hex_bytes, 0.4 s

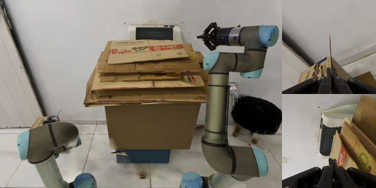R 296 266 895, -55 26 80, 14 97 -21, 1. L -655 949 1000, -28 41 87, 83 55 1, 4. Camera 1213, 0 56 83, 100 -1 0

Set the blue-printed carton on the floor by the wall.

800800800800800800FFD8228287F680A818807FED
